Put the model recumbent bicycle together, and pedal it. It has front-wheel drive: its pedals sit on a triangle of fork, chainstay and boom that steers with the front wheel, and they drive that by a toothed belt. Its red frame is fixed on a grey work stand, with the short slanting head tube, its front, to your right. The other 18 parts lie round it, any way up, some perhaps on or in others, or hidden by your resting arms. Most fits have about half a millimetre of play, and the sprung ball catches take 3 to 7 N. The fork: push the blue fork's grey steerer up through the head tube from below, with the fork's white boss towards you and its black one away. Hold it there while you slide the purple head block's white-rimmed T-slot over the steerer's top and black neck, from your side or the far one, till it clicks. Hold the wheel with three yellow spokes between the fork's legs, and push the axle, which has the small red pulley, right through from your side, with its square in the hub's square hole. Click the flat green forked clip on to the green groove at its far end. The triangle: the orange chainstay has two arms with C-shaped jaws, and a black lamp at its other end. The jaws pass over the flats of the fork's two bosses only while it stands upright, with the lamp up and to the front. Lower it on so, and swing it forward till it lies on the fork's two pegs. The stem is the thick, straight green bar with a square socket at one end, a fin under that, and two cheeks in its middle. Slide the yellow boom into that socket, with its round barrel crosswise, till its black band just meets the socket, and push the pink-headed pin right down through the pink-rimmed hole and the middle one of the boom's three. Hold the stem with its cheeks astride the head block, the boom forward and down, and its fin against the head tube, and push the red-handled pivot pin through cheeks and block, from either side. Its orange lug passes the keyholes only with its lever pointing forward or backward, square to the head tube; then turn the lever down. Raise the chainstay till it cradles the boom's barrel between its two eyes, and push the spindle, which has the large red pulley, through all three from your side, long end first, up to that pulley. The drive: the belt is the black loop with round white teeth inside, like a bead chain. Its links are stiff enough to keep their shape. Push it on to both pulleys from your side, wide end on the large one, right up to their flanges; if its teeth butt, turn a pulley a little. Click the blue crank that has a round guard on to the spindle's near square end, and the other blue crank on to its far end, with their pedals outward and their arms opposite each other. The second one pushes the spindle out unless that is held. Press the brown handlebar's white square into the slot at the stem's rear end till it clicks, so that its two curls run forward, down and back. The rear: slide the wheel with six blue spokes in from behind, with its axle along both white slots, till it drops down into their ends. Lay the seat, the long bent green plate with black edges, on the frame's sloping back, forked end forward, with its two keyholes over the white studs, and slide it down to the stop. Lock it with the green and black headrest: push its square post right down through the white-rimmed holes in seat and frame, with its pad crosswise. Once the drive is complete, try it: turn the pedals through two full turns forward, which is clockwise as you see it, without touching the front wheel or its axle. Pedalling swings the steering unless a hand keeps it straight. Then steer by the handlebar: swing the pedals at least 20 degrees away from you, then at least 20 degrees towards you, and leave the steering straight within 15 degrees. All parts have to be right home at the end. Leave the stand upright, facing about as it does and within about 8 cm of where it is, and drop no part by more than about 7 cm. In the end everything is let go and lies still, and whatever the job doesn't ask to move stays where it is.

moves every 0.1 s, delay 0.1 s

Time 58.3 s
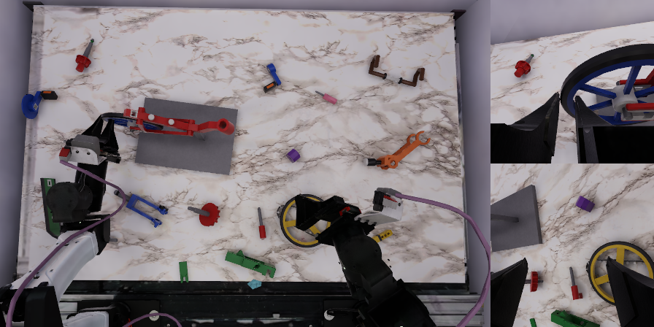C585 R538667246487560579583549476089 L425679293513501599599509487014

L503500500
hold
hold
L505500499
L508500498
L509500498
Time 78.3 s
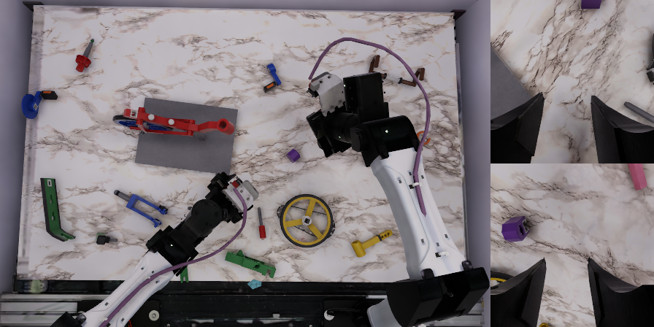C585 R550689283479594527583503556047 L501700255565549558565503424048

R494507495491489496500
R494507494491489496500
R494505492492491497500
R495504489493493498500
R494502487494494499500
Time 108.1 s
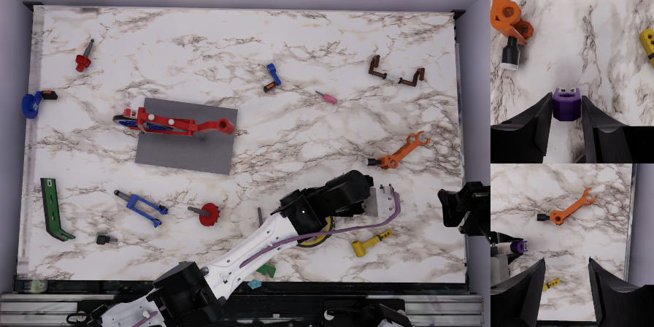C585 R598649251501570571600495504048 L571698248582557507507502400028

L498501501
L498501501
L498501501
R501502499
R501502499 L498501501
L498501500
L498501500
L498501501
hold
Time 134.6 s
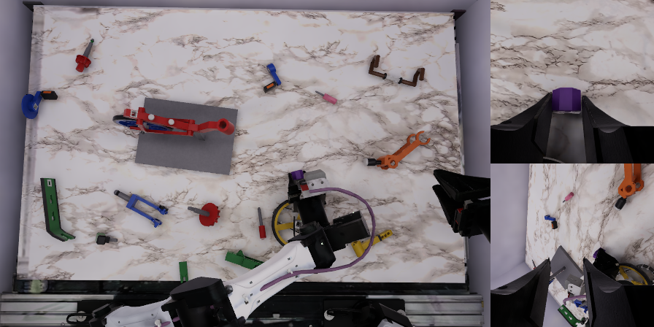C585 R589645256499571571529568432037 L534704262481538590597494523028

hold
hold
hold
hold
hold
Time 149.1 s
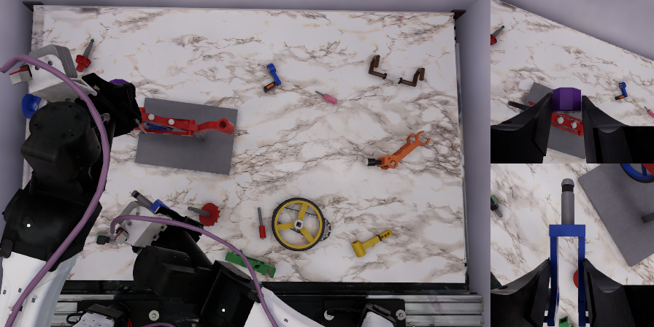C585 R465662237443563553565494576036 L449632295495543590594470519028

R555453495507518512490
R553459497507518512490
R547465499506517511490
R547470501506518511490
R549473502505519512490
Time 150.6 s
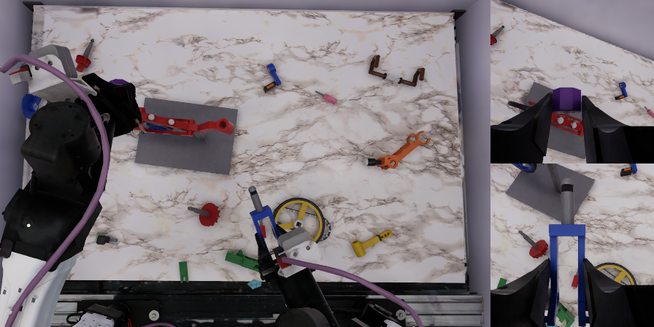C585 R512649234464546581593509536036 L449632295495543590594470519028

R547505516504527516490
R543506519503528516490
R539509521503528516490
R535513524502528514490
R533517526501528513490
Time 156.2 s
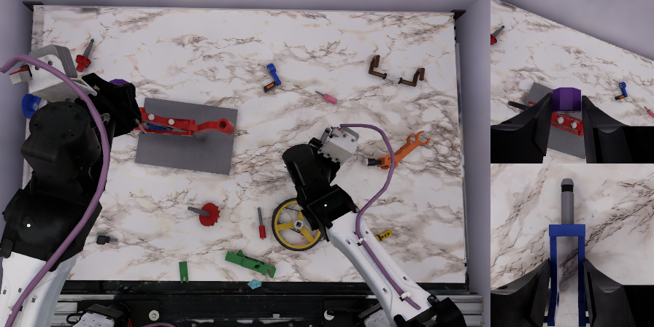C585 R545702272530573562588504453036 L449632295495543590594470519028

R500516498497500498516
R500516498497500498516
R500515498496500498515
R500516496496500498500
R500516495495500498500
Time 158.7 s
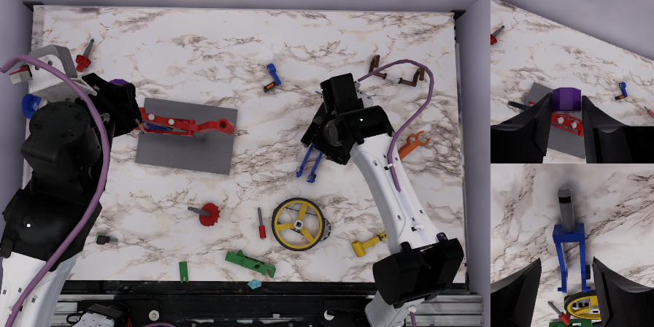C585 R548700277502600506587502450057 L449632295495543590594470519028

R492491480489497507500
R492489485493497506500
R492490490495498505500
R492491492496498505500
R494493494497499504500
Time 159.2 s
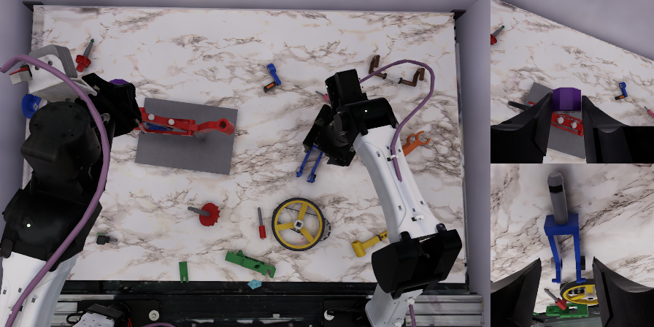C585 R547699273498600499587501451057 L449632295495543590594470519028

R496496495498499503500
R498499496
hold
hold
hold
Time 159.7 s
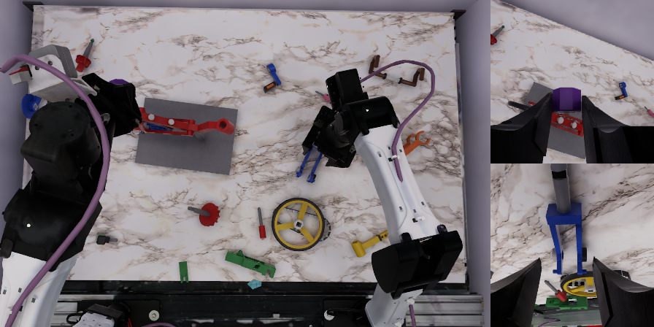C585 R546698272495600496588503452057 L449632295495543590594470519028

hold
R499509500500498498500
R498516499500496498500
R497520499500495498500
R497524499500496498500
R496523502501497498500
R497522503501498498500
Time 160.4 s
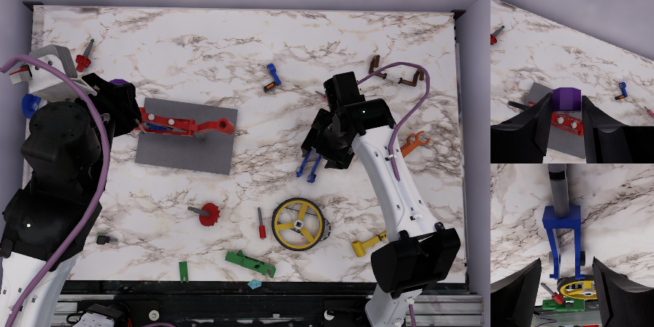C585 R546701271495600495589502454057 L449632295495543590594470519028

R497520503
R498519503
R498518502
R498519502
R498518501
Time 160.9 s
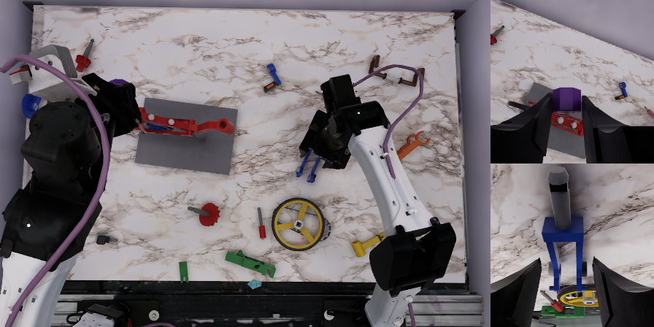C585 R546705271495600496589502454057 L449632295495543590594470519028

R498515501
R498512502
R498510502
R499510501
R499509501
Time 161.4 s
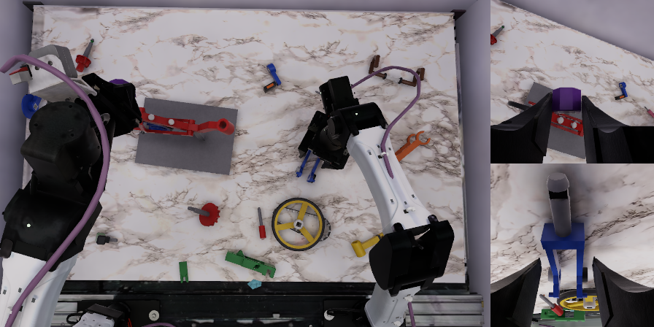C585 R545707271495600496589502455057 L449632295495543590594470519028

R499508501
R500506500
R501503501
hold
hold
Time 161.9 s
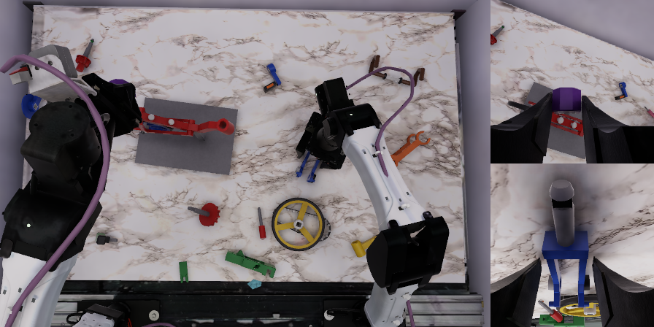C585 R545709271497600496590501456057 L449632295495543590594470519028

hold
R500498500500500500460
R500499500500500500460
R500499500500500500460
R500499500500500501465
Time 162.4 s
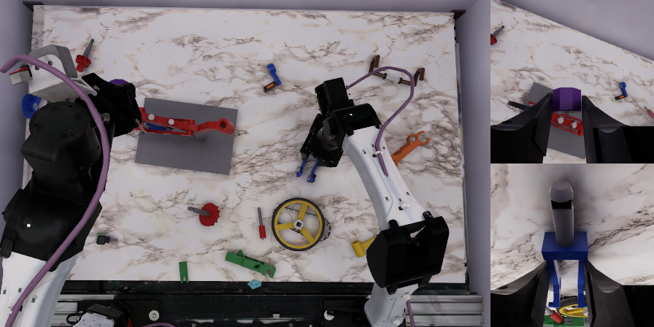C585 R545709271498600496590500456036 L449632295495543590594470519028

R500498500500500501465
R500499500500500501464
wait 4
R499487500 L513506494500503500490
R499475500 L526511488500506500490
R500469500 L530513486500507500490
R495470502504496502490 L536511481501509500490
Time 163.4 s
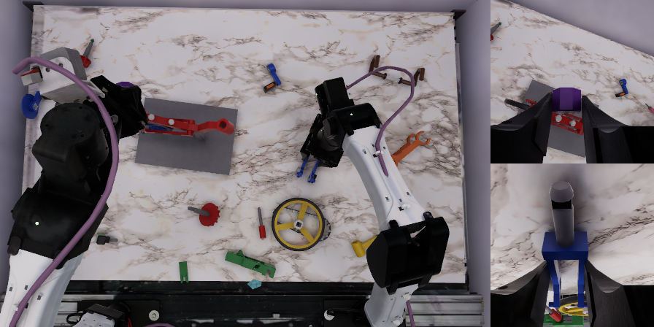C585 R545707272498600496590500456036 L455638293498546589595472516028

R492476502507492504490 L535502481504509499490
R490480500509490505490 L530496482505508498490
R486479502512488506490 L532497482505508498490
R482477506515487508490 L534499482505509498490
R481477509516487508490 L531502483504508498490
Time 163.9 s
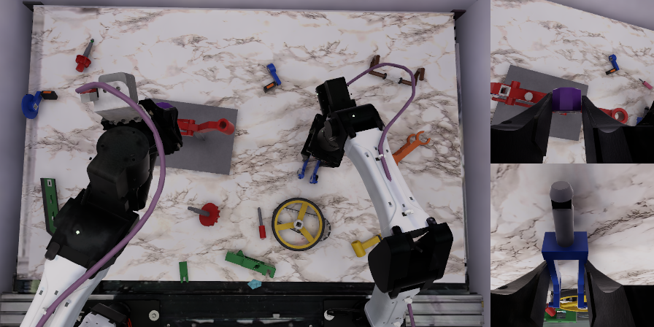C585 R544705271495600499593504465036 L468643287509547588596472505028

R479477511518485509490 L533503482504509498490
R478478511519484509490 L534502482504508498490
R481479511516487508490 L524497486504506498490
R479478512517486509490 L522496487504505498490
R477477514519485510490 L517495490504504497490
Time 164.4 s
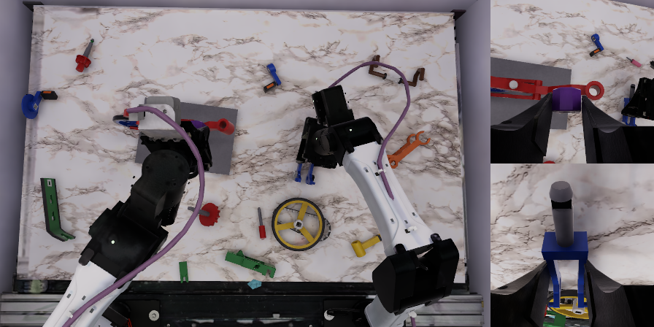C585 R539704271488599510597514480036 L481648281520547586596473493028

R476477512520482511490 L519498488504505498490
R473475513522480512490 L523500486503506498490
R471472515523480512490 L517496489504504498490
R471473516524480513490 L508492494504502498490
R471473516524480513490 L500492498503500498490
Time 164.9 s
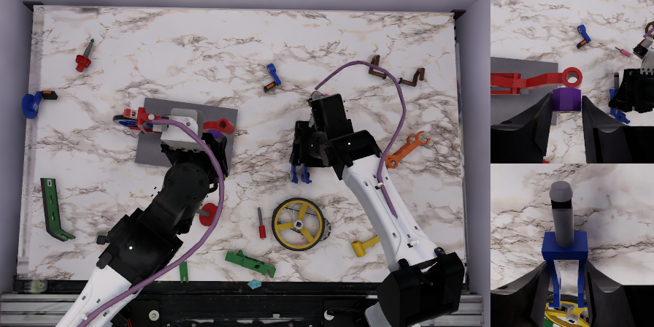C585 R535703272477595519597523500036 L488650277525546585595472487028

R471472516524479513490 L498491498503499498490
R470471517524479513490 L497492498502499498490
R469470517524479513490 L497492498
R469470516524479514490 L497493498
R469469515525479514490 L498493498
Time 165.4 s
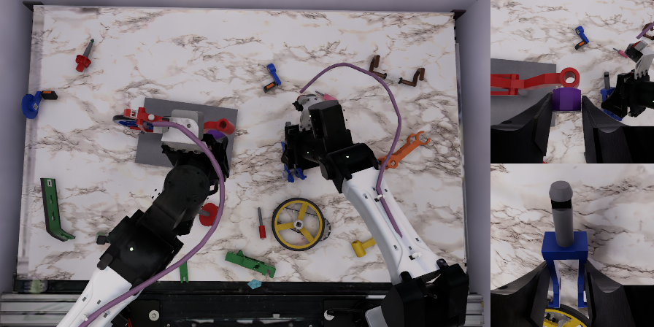C585 R529702273463589528592530525036 L488649277525545586595472487028

R469468515525479514490 L499496499
R469466515525479514490
R467465516526479515490 L500502500
R467464515526478515490 L501502500
R467464513526478515490 L501503500
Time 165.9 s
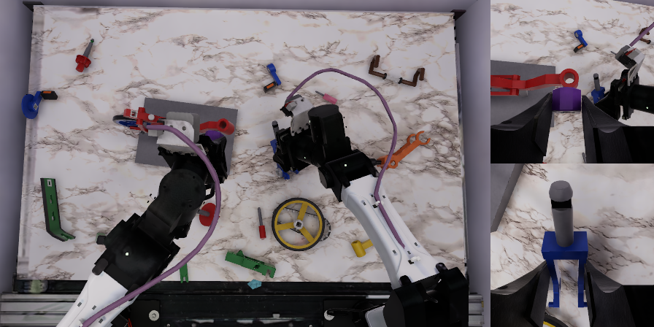C585 R522701275447578533580533551036 L487648277525543587595470487028

R467463513526477515490 L500502500
R467463512526477515490 L500502500
R467462512526477515490 L501502500
R467463511526477516490 L500502500
R467465509525477515490 L501502500
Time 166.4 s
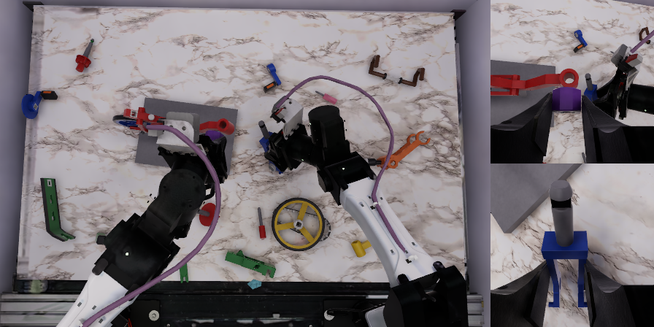C585 R516698278433566534565530570036 L487648277525543587595470487028

R468468507525477515490 L500502500
R468471506524476515490 L500502500
R469474505523477514490 L500502500
R470478504521478513490 L500502500
R473481504519479512490 L500502500
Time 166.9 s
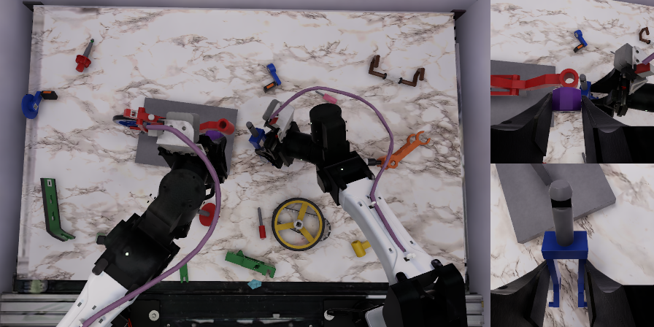C585 R509692280418550529542518589036 L487648277525543587595470487028

R474480504518481511490 L500502500
R475478504517482511490 L501502500
R476475506517484511490 L500502500
R476472507517484511490
R477473507517485511490
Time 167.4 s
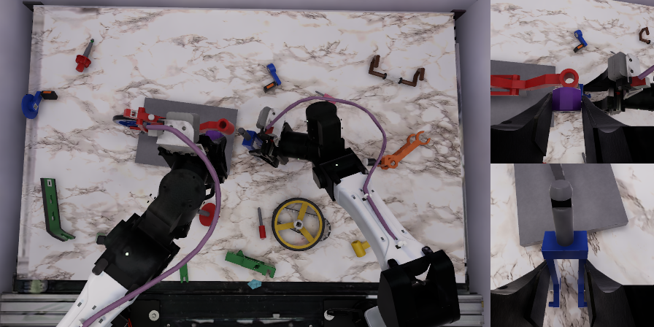C585 R505693280412542521527511596036 L487648277525543587595470487028

R479473506515486510490 L500502500
R480474505514488509490
R481472504511490508490
R482471504510492507490
R484473503508493507490
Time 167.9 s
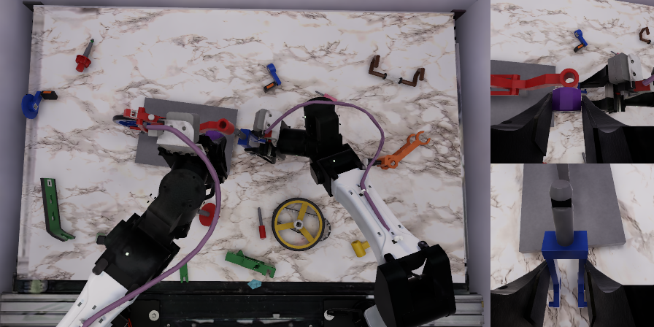C585 R502690281409537517520505598036 L487648277525543587595470487028

R487477502507494506490
R489480502506495506490
R489481502506495506490
R489481502506495505490
R489481502506495505490
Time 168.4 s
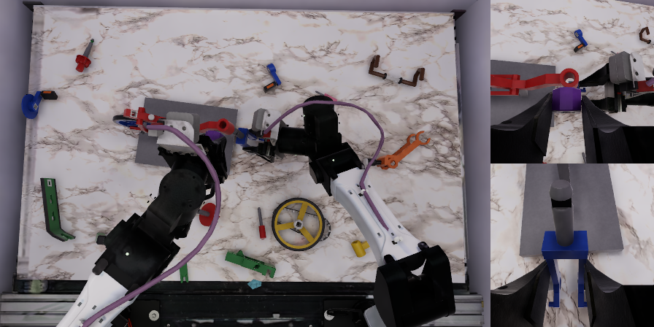C585 R501689281408536515518503598036 L487648277525543587595470487028

R490482502506496505490
R492486502504497504490
R496493501502499502490
R499496501
hold
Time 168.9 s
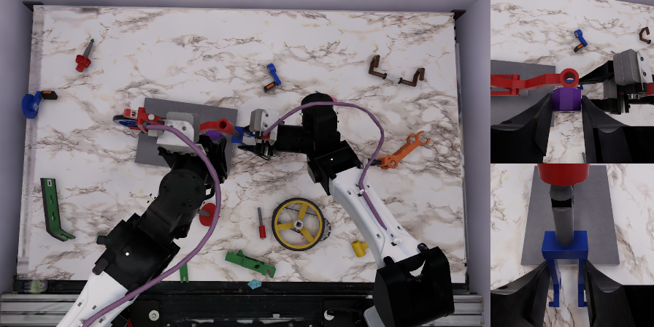C585 R498684281406531513514499599036 L487648277525543587595470487028

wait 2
R498493500500500500490
R495486501
R494481501
R495480499
R497482497
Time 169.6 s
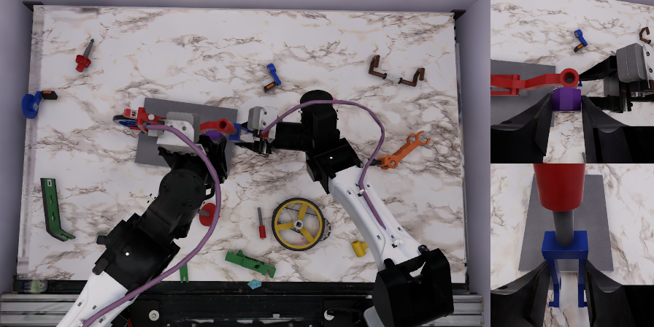C585 R496680283405530513513496599036 L487648277525543587595470487028

R497481498
R495478499499501500490
R493474500
R491469501
R490463502504501501490
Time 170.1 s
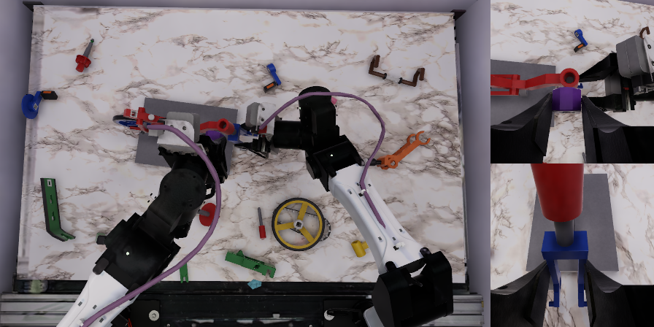C585 R495678282406531511512501599036 L487648277525543587595470487028

R493470501503501501490
R494471502505501501490
R493471503506501502490
R493471503507501503490
R493471503507501503490
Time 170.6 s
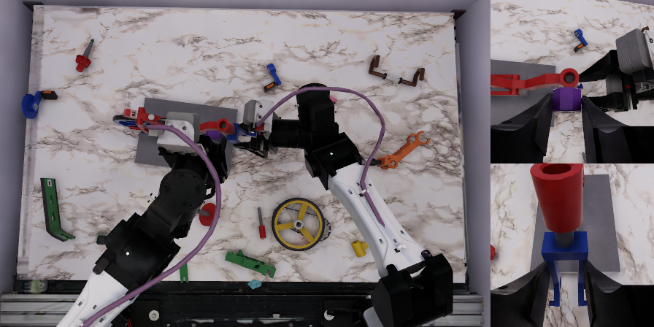C585 R496678281406533510512504599036 L487648277525543586595470487028

R493471503507501503490
R493471503507501503490
R493471503507501503490
R493471503507501503490
R493471503507501503490
R496483503505499501490
R498492502503497499490
R499499501502496498490
R500502501502495499490
R500501500502496500490
R501501500501497500490
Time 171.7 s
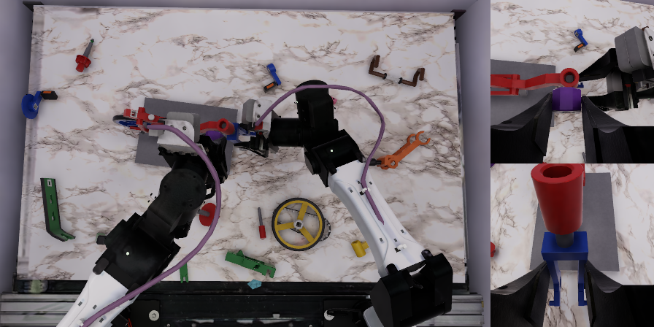C585 R496677282407535509510503599036 L487648277525543586595470487028

R502505500501502499490
R502506501501506499490
R502507501502509499490
R501507501502512498490
R502507500502511497490
